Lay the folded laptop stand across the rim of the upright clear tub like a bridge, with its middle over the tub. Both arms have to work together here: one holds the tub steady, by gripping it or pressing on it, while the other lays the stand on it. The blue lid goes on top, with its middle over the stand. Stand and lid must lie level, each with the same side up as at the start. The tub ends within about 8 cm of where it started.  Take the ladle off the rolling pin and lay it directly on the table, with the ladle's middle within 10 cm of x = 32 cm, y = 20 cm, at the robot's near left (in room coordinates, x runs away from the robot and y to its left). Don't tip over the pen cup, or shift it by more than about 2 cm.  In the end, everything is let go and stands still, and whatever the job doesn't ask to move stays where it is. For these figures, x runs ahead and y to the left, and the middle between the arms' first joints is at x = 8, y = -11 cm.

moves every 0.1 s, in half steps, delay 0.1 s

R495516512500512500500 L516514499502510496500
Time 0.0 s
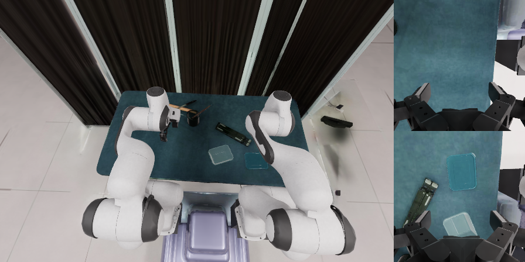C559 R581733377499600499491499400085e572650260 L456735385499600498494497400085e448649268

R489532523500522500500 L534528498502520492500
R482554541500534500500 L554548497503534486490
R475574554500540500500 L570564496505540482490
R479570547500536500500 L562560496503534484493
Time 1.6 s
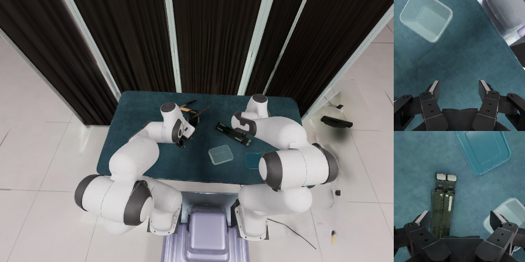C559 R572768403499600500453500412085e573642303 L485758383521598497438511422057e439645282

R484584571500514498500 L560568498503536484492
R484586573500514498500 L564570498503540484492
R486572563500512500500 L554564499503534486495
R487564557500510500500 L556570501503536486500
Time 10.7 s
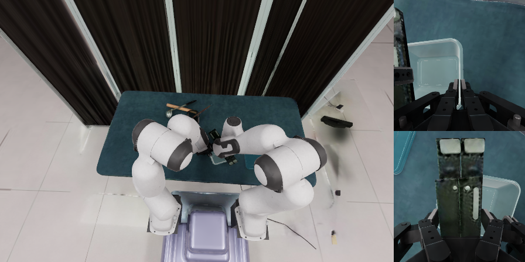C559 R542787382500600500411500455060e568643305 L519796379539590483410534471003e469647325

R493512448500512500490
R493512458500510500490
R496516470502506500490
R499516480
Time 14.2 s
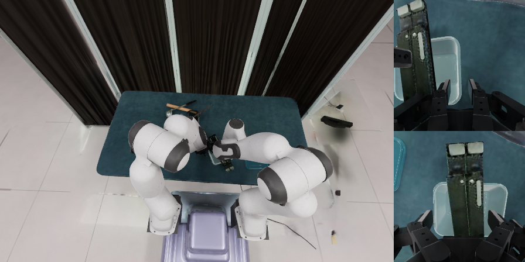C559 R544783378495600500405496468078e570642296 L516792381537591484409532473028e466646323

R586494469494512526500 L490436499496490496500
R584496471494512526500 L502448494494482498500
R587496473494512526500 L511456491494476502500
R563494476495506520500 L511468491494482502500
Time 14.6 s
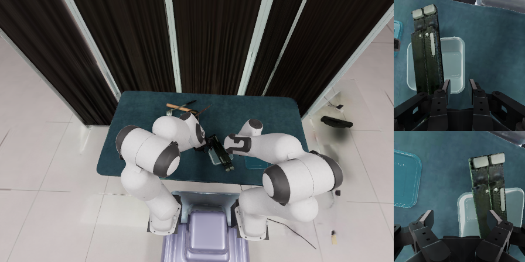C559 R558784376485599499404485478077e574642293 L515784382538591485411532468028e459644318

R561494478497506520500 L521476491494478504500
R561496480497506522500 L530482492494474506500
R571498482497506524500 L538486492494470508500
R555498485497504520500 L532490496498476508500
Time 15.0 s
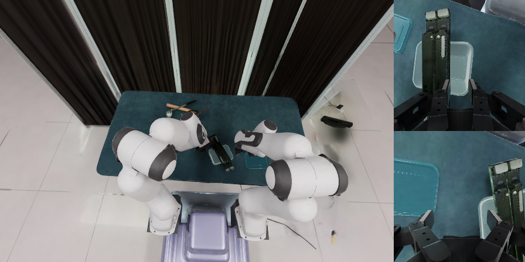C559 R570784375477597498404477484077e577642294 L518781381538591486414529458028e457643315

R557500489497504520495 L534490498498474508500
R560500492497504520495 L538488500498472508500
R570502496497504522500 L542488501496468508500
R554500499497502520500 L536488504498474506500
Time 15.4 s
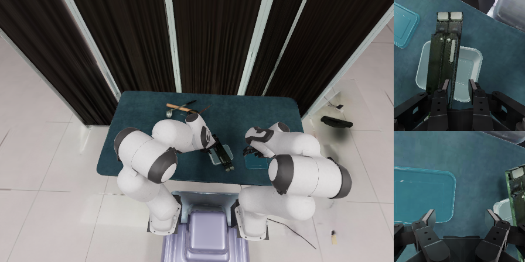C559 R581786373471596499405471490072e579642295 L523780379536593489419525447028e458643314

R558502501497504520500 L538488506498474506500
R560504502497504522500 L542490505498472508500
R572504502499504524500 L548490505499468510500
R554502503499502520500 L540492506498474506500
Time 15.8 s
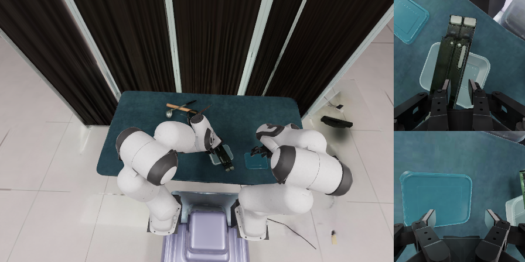C559 R592787373466594499406466495072e582642300 L528779378534594491426521436028e459643314

R556510503499504520500 L548494505498470508505
R556516505499504522500 L553498507497464510505
R546516505501502522500 L551500509497468510500
R536532506503500518500 L564504506497462510500
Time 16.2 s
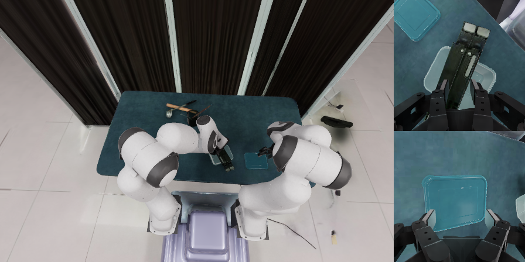C559 R603789372460592499408460500072e585643308 L533777377531595494435517426033e460643313

R519546509503498514500 L574510506495456512500
R500536508503496512500 L588514503495450514500
R492522508503494510500 L598518502493448514500
R489506513504494508500 L606524502493448514500
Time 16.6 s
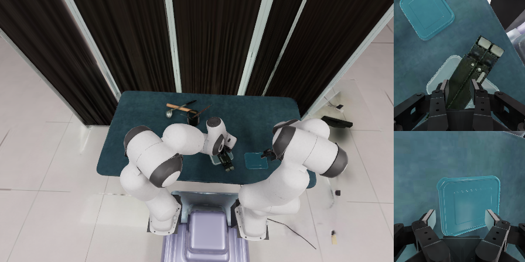C559 R608796371457590498410457503072e587646317 L542777376526597497451511414033e464644314

R487494515506494508500 L608528503493446514500
R483488515508496508500 L606534504493446514500
R483486515508496508500 L606538502493446514500
R483488511506496508500 L596546500491446515505
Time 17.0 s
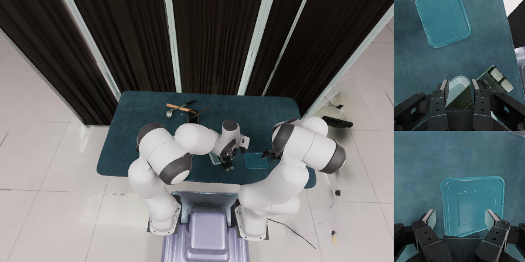C559 R609797372456590498410456502072e588647320 L556779374520598500473506404033e473646318

R484490507504496506500 L588552501489446515505
R490492505 L569562508491460513500
R494494500 L551566513495474510500
R498494500 L537564516496484506500
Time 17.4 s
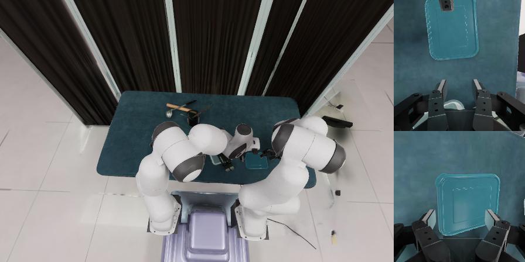C559 R607796373454589499411454499072e587647320 L567785371514599500495501400038e483651321

R498496498 L529556516498490504500
L523546517500494502500
L521536517
R500500496 L519532515
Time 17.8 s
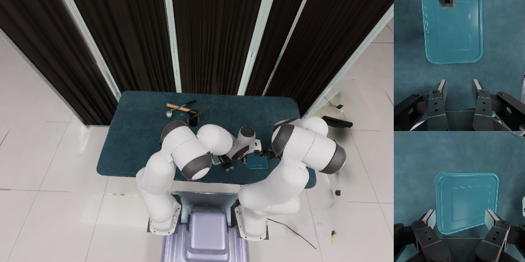C559 R607796373454589499411454499072e587646320 L569792371511599499499499400038e489655324

R500500496 L517528513
R500500496 L517528511
R500500496 L517528511
L517526511
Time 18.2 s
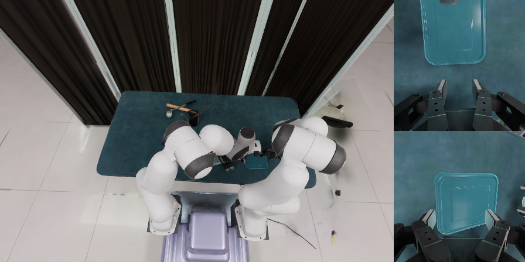C559 R607796373454589499411454499072e587646319 L569796372511599500499500400038e491656325

L519522511
L519516509
L519510509
L517508509
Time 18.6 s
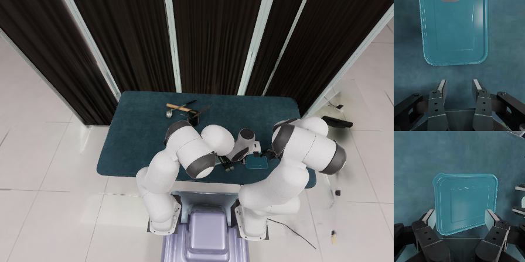C559 R606796373454589499411454499072e587646319 L569798372511599500499500400038e492657326

L517508509
L517508509
L514508507
L510506503
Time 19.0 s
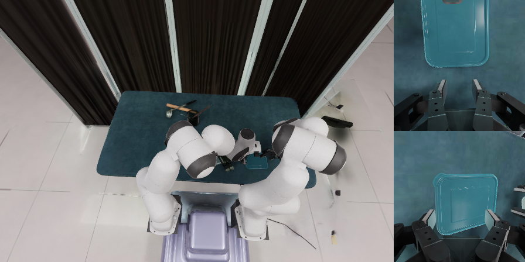C559 R606795373454589500411454499072e587646319 L570798372511599500499500400038e493658326

L506504502
hold
hold
L498498502
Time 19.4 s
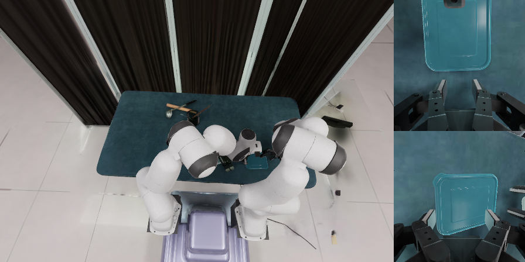C559 R606795373454589500411454499072e587646319 L572799373512599500500500400038e494659327

L496498502
L498498500
hold
L498498496
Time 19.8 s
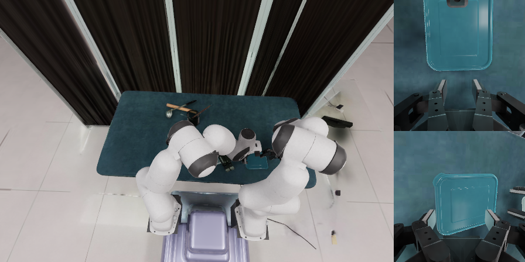C559 R606795373454589500411454499072e587646319 L572799373512599500501500400038e494659327

L498498496
L498498498
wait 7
R500512500 L502508502
R500520498 L504516502
R500524498 L506520504
R500530498 L506526504
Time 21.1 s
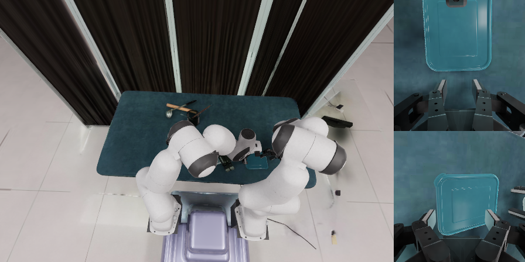C559 R607796373454589499411454499072e587646319 L572799373512599500501500400038e494659327

R498534502 L508530504
R498534502 L510532503
R498532504 L510528503
R498530506 L510526505
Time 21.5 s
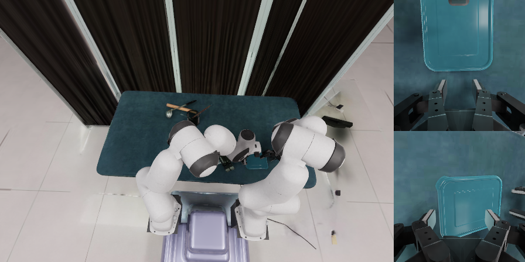C559 R607798372454589499411454501072e588647321 L571801373512599500501500400038e495660328

R498526508 L512522505
R499524510 L512520505
R501522510 L512520505
R501522510 L512518507
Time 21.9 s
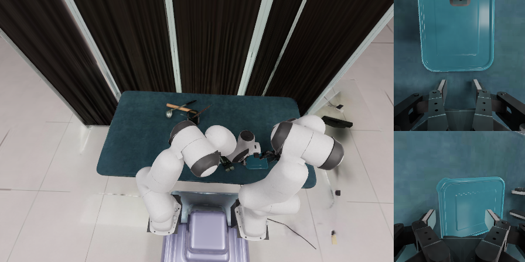C559 R607800371455589499411455501072e588648323 L571803373512599500501500400038e496661328

R501520512 L512516507
R501518512 L512514507
R501516512 L512514507
R501514512 L512512505
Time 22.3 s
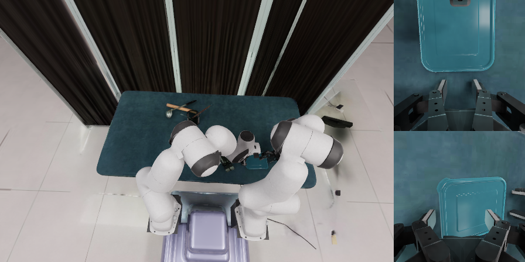C559 R607801371455589499411455501072e588648324 L571804373511599500501500400038e496661328

R501514510 L510512505
R502512508 L508510504
R502510504 L504506502
R502506502 L502502502
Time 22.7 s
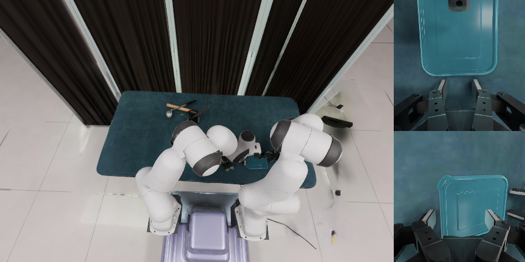C559 R607802372454589499411454499072e588649326 L572805373512599500501500400038e498662329

R502502502
hold
hold
hold
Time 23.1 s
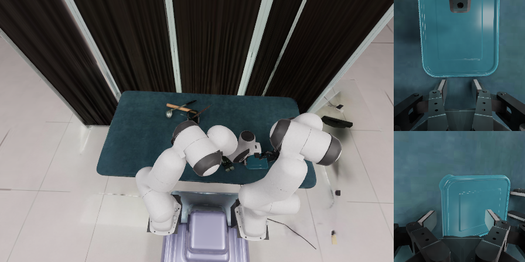C559 R607803373454589499411454499072e588649327 L573806374512599500501500400038e498663330

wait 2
R498498500500500500488
R498496500500500500488
R498496500500500500482
R496496498500500500490
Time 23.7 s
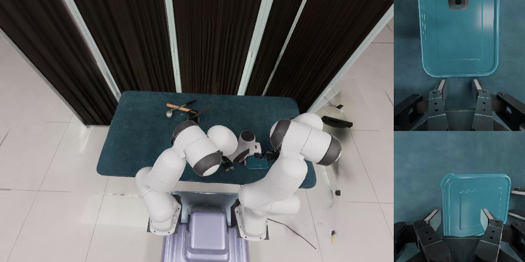C559 R607803373454589500411454499059e588649327 L573806374512599500501500400038e498663330

R496496498500500500484
R494496496500500502492
R494496496500500502495
R490496495
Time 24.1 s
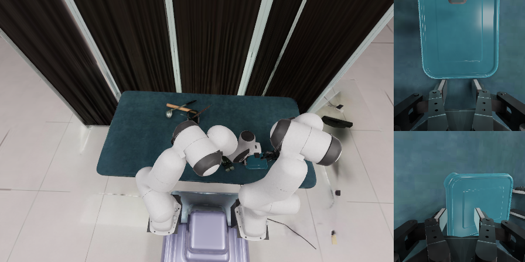C559 R608803373455589500411455499042e589649327 L573806374512599500501500400038e498663330

R490496495
R492496494
R492496494
R492496494
R492496494
R492496496
R492498496498500502493
R492498496498500502493
R488498497498500502488 L500500498
R482498497498498502493 L502500498
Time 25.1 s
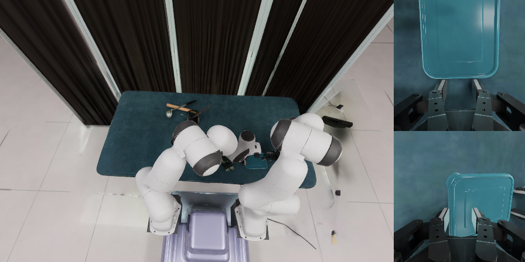C559 R609802373455589501411455500035e589649327 L573806374512599500501500400038e498663330

R480498497498498502493 L504500498
R472498496 L508500498
R466498496 L512500497
R460498496 L514500497
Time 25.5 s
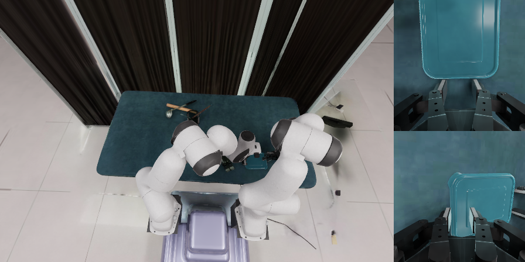C559 R609802373455589501411455500028e589649327 L573806374512599500501500400038e498663330

R456498497 L518498497
R450496497 L522496497
R450492497 L522490499
R448486497 L524482499
R448476497 L524468499
R448466497 L524452499
R452456497 L528434498
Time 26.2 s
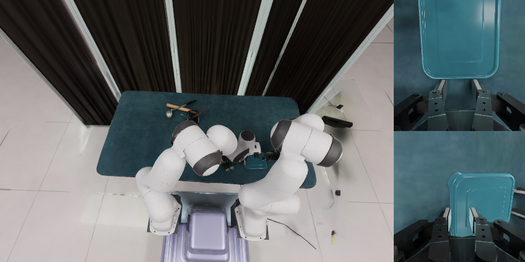C559 R608802373455589501411455499028e588649325 L572806374511599499501499400038e497662330

R456446497 L532414500
R460454496 L534418500
R460466496496500504500 L536430498504500496500
R461478492496500506500 L536446496506500496500
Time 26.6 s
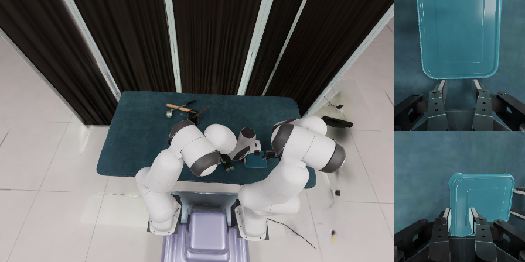C559 R607797374456590501410456498028e587647320 L571801374510600498501498400038e495660329

R461486490494500506500 L536456494506500496500
R461490490494500506500 L538462494506500494500
R461492492494500506500 L538462494506500494500
R461492492494500506500 L538462494506500494500
R461492492494500506500 L538462494506500494500
R451476493494500506500 L528446492506498494500
R441458492494498506500 L518430493506498494500
R422434495494498506500 L498404492506496494500
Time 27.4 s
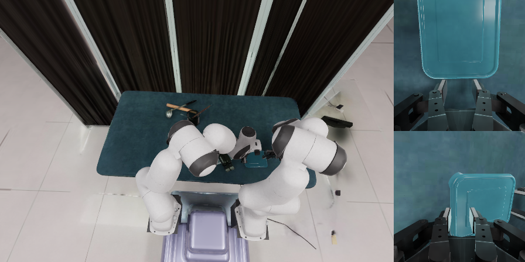C559 R607795374456590502410456498028e587646317 L571799374509600498501498400038e493659328

R404414496494496506500 L478384493506494496500
R384406499496496506500 L458376497506494496500
R370404500496494506500 L444374497506492494500
R362418500496492504500 L438388496506490494500
